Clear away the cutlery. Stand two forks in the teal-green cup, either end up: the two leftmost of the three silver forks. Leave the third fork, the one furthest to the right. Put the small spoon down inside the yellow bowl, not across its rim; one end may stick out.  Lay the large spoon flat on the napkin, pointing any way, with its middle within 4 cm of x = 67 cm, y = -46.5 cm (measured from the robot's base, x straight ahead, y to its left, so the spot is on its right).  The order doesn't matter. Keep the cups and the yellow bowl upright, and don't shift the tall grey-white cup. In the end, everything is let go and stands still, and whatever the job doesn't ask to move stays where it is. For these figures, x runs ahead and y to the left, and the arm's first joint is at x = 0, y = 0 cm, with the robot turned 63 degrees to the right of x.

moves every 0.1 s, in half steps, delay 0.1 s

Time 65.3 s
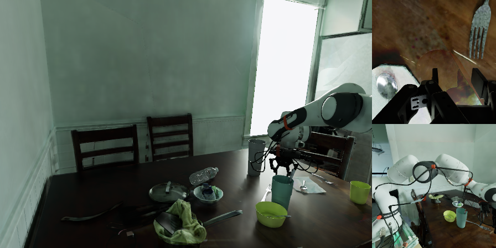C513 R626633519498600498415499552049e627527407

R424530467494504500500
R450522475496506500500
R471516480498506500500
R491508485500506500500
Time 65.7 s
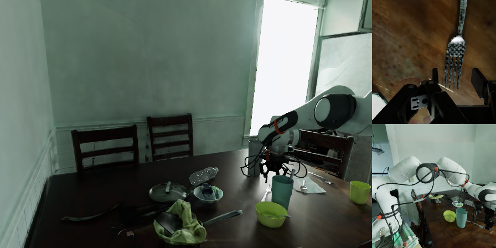C513 R614638516497600496414500551049e623528407

R501506488500506500500
R503502490498506500500
R503498490498506500500
R503496490498506500500
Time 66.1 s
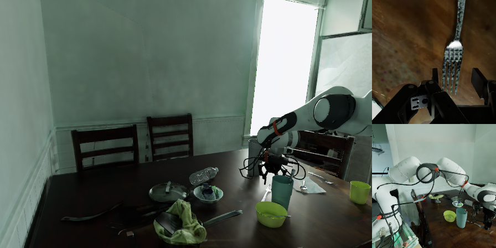C513 R613640515497600496414500551049e622528407

R503496490498506500500
R503496490498506500500
R503496490
R503496492
R501494492
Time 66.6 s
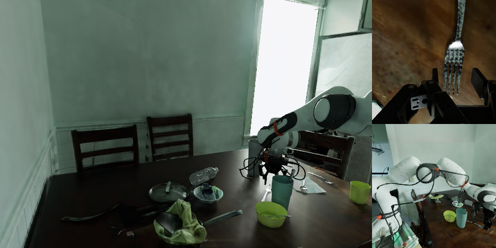C513 R614640515497600496415500553049e622528407

R498492494
R498492496
R500494496
R500496498
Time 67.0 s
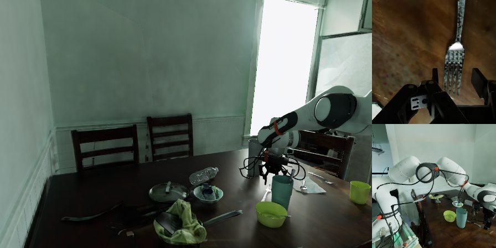C513 R613640514497600495415500553049e623527407

hold
hold
hold
hold
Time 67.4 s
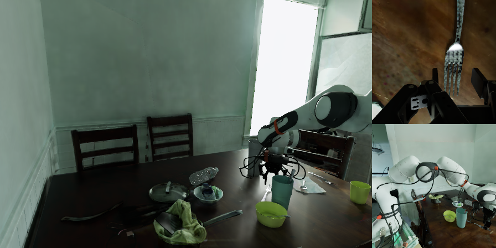C513 R613639514497600495415500553049e623526407

hold
R502506502
R502512504
R502514506
R502520506500502500500
R501526508
R501526510
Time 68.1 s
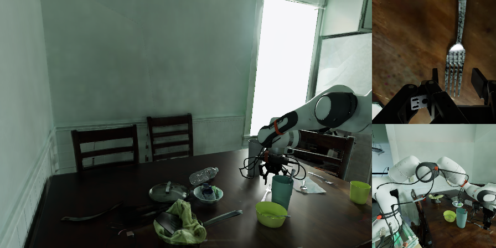C513 R613640514497600495415500553049e623526407

R501526512
R501524514
R501522516
R501520520
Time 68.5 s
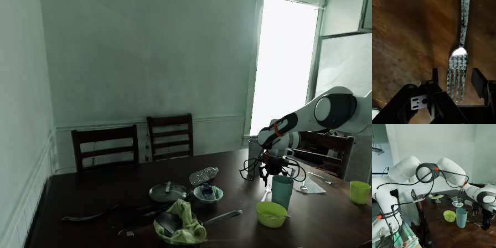C513 R613642513497600494416501553049e623527407

R501520522
R501520522
R501522522
R500522524
